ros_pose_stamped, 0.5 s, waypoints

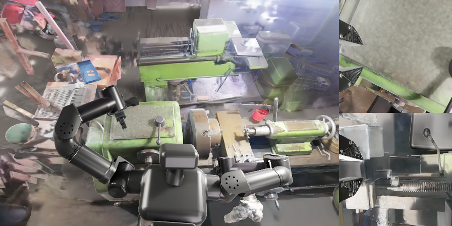R 214 -320 -199, 15 -9 -98, 98 13 14, 30. L 385 337 117, 0 0 -100, -84 -55 0, 39. Camera -200 23 1154, 56 2 -83, 7 -100 2
right_pose: {position: {x: 0.2136, y: -0.3197, z: -0.1992}, orientation: {x: 0.658, y: 0.747, z: 0.018, w: 0.086}}
right_gripper: {position: 0.0301}
left_pose: {position: {x: 0.3854, y: 0.3374, z: 0.1167}, orientation: {x: 0.879, y: -0.476, z: -0.002, w: 0.000}}
left_gripper: {position: 0.0387}

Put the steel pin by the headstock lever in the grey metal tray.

right_pose: {position: {x: 0.2792, y: -0.1965, z: -0.0567}, orientation: {x: 0.653, y: 0.753, z: 0.032, w: 0.075}}
right_gripper: {position: 0.0304}
left_pose: {position: {x: 0.3855, y: 0.3375, z: 0.1167}, orientation: {x: 0.879, y: -0.477, z: -0.002, w: 0.000}}
left_gripper: {position: 0.0402}
